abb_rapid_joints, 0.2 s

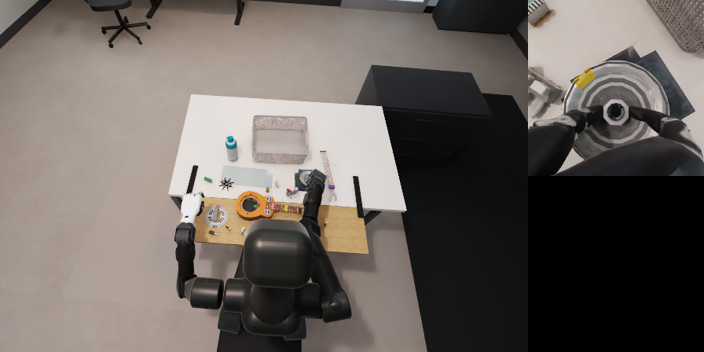R joints -68 0 -54 57 -112 13 25, 658 -178 63, 29 44 -85, 87 -48 5, 22, tips -17 95 167, -16 142 177, -33 104 137, -39 104 115, -53 104 115. L joints -9 27 21 -30 56 1 -38, 418 342 178, 51 -42 -75, 82 -2 57, 20, tips 42 111 147, 41 159 145, 50 116 106, 63 116 91, 86 113 82. Camera -88 29 1286, 52 3 -86, 8 -100 2
T_ROB_R: MoveAbsJ [-67.9,0.4,-54.5,57.1,-111.8,13.0,24.9], vmax, fine, tool0;
T_ROB_R: g_MoveTo 21.7;
T_ROB_R: Set_thumb [-16.5,94.9,167.0];
T_ROB_R: Set_index [-15.6,142.1,177.0];
T_ROB_R: Set_middle [-33.4,104.4,136.7];
T_ROB_R: Set_ring [-38.9,104.2,115.3];
T_ROB_R: Set_little [-53.5,103.9,114.7];
T_ROB_L: MoveAbsJ [-9.2,27.4,20.5,-30.1,55.6,1.3,-38.0], vmax, fine, tool0;
T_ROB_L: g_MoveTo 19.8;
T_ROB_L: Set_thumb [41.6,110.6,146.8];
T_ROB_L: Set_index [41.1,159.2,145.0];
T_ROB_L: Set_middle [49.9,116.3,106.3];
T_ROB_L: Set_ring [62.6,115.7,91.1];
T_ROB_L: Set_little [85.6,113.3,82.0];

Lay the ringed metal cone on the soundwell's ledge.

T_ROB_R: MoveAbsJ [-69.3,2.1,-52.8,54.6,-110.7,6.3,26.7], vmax, fine, tool0;
T_ROB_R: g_MoveTo 4.2;
T_ROB_R: Set_index [-15.6,142.0,177.0];
T_ROB_L: g_MoveTo 24.6;
T_ROB_L: Set_thumb [41.6,111.2,146.6];
T_ROB_L: Set_index [41.0,158.6,144.9];
